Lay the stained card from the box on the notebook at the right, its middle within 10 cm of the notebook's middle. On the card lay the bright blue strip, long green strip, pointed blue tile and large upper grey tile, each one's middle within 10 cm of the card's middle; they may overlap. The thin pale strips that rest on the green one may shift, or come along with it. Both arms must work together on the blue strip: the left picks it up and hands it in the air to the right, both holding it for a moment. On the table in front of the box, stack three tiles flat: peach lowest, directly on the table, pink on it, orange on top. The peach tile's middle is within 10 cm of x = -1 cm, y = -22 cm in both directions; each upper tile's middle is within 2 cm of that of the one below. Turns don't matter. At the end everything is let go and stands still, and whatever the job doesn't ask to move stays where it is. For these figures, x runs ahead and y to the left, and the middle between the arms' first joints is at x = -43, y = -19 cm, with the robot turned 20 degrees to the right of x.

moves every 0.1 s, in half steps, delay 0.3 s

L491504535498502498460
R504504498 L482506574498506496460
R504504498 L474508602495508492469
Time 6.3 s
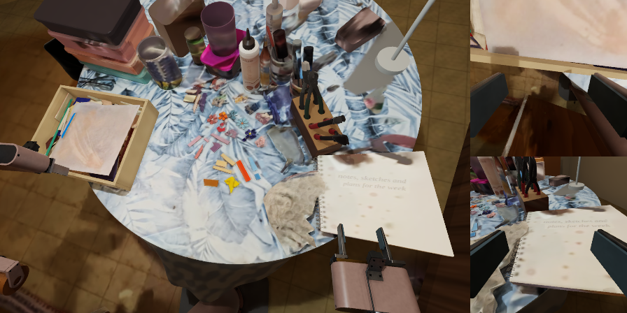C570 R555652258507535593600503492078e555628106 L354651295504600503600496491078e339630236

R504502498 L466510619495510492487
R504502498 L462510626495508492500
R502504498 L462510624493508493500
R502504498 L464510617493506493500
R502502498 L465510609496506494500
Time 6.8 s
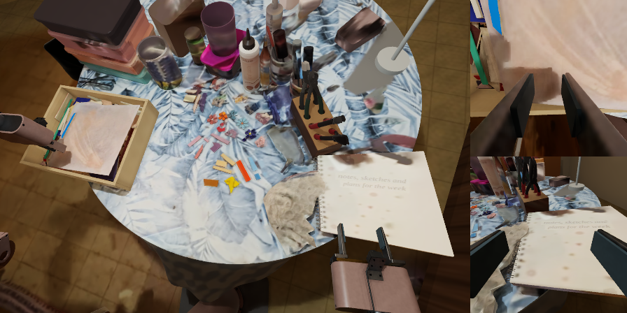C570 R555652258507535593600503492078e555628106 L350656319512599496598488483025e336617249

R504502498 L478524570498504496500
R504504498 L487536533
R502504500 L491526515
L491504507
R502502498 L495494508
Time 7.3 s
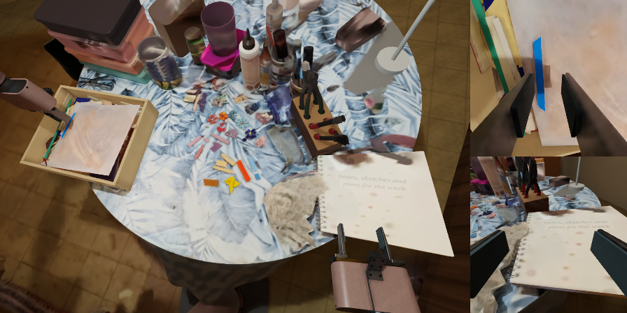C570 R555652258507535593600503492078e555628106 L343663340517598491596481479025e335594264

R504502498 L495496506
R504502498 L493496507
R502504498 L493496507
R502504498 L493494507
R502502498 L493496507
R504502498 L495496506
R504504498 L495496506
R502504498 L493496507
L493494507
L493496507
R504502500 L493496507
R504502498 L493496507
L495496506
L495496506
L493496507
L493496507
L493494507
L496496504
L498498502
hold
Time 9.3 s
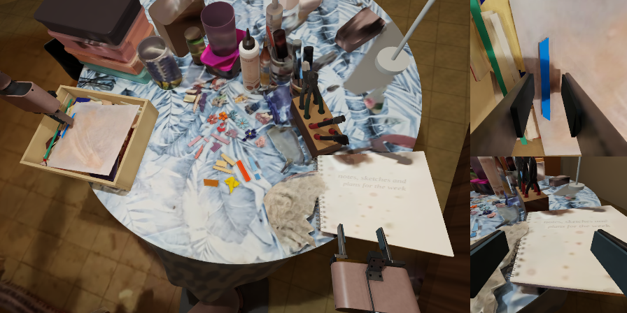C570 R555652258507535593600503492078e555628106 L343664341517598491596481479025e335593265

L496498502
L496498502
hold
L498512500498500502500
L498522498496500502500
L498522498
L500516500
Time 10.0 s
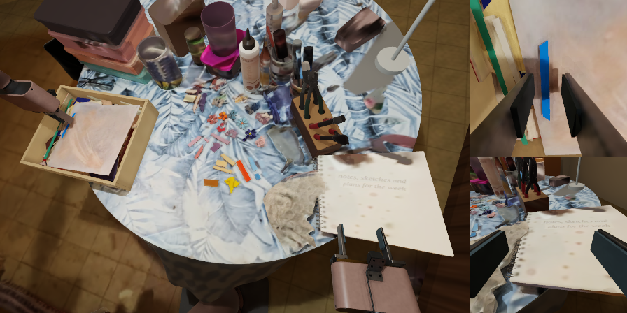C570 R555652258507535593600503492078e555628105 L343664341517598491596482479025e335592265

L502508500
hold
L500500500500500500480
L500500500500500500480
hold
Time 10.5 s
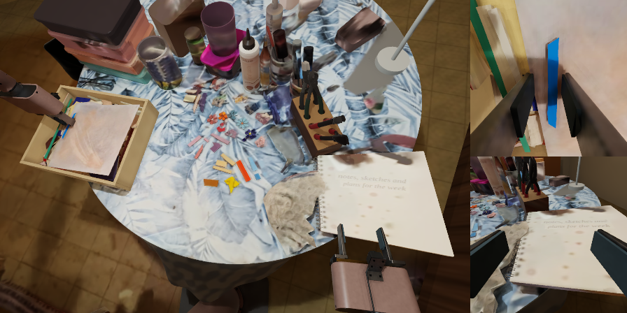C570 R555652258507535593600503492078e555628105 L342667341516598490596483479025e336591266

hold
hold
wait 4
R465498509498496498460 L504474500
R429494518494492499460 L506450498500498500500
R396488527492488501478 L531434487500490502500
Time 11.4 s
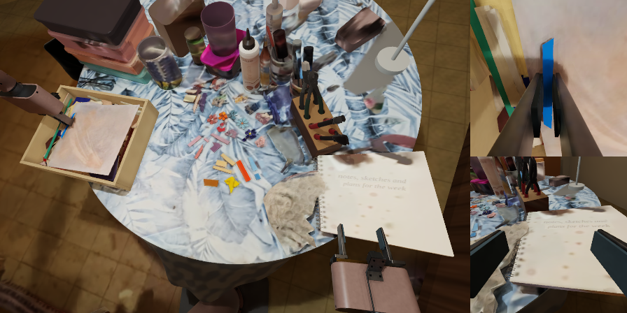C570 R555652258507535593600503492078e553629107 L343667341516598490596482479008e336592266

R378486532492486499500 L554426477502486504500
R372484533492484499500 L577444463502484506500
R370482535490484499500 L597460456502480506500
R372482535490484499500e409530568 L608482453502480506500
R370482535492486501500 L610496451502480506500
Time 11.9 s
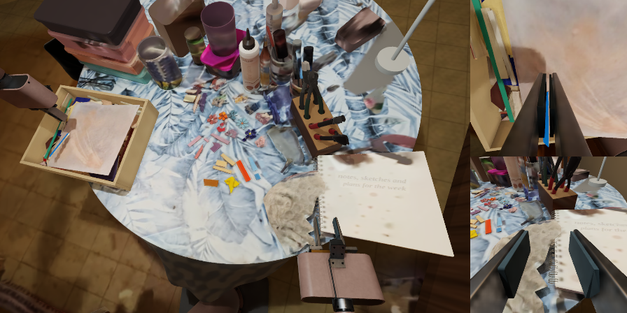C570 R529651264498543590600500502036e539636116 L352652336513599492599487491001e340599262

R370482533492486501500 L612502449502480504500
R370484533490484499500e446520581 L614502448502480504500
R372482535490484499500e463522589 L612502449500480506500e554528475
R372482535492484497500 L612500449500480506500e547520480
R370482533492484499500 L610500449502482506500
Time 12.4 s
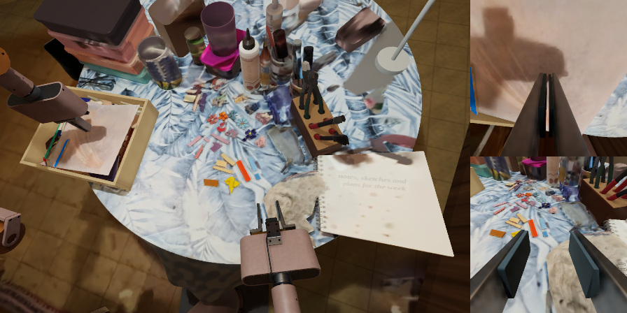C570 R496648272486552585599500516036e518642134 L380650323509600496599492513001e357611255

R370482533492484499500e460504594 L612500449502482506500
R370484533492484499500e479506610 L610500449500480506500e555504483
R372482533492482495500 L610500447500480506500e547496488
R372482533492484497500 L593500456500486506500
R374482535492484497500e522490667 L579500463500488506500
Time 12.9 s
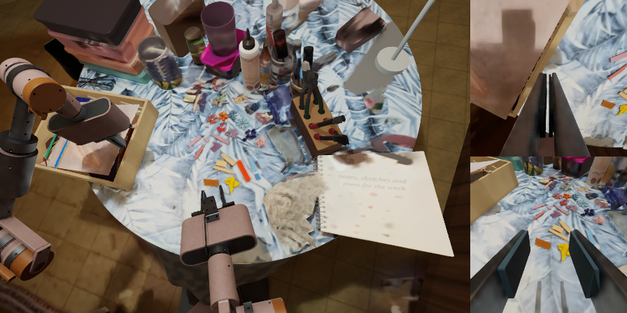C570 R463645280476559577595499530036e508643159 L409650310503600498594498535001e372615249

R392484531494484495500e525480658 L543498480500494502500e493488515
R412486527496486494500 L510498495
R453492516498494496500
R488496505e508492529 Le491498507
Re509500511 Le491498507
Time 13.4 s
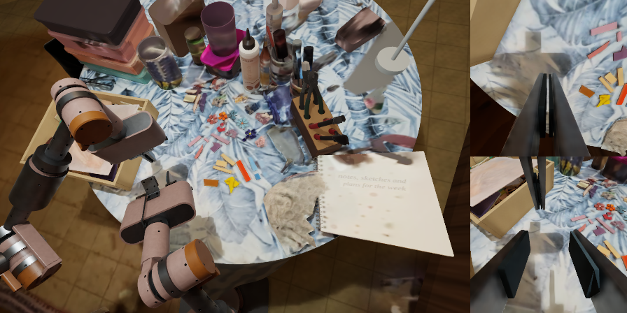C570 R434642287468566568591501542036e509641190 L426650302500600499590500543001e378613249

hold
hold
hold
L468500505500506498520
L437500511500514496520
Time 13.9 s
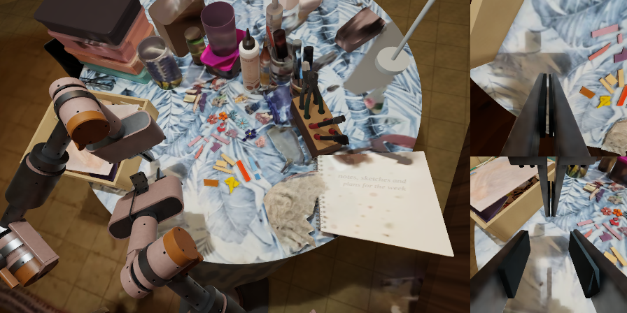C570 R432641288468567568591500542036e510639198 L425650302500600498590501543001e374613250

L405500516500518494500e397510517
L385500518500520494500e377506516
L375500520500522494500
L377498520500522494500
L379500520500520494500
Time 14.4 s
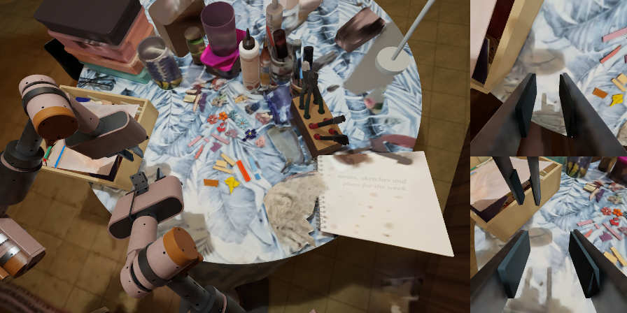C570 R432641288468567568591500542036e510639198 L408650305504600498596497529021e360615252

L379500520499520492500
L379500520499520492500
L377500518500520494500
L379506518500520494500
L379510520500518494500
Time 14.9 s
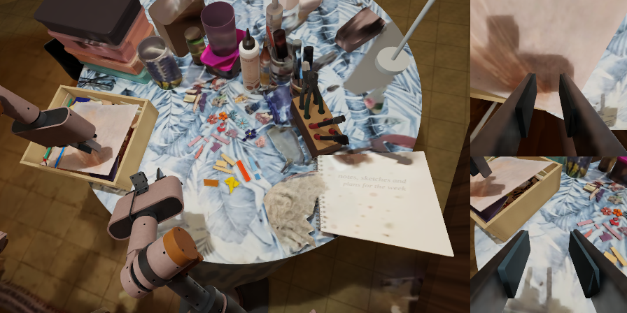C570 R432641288468567568591500542036e510639198 L377649310511599496599489507021e333614252

L391522517498514494500
L405534514498510496500
L442544507
L474550500500500498500
L490532497
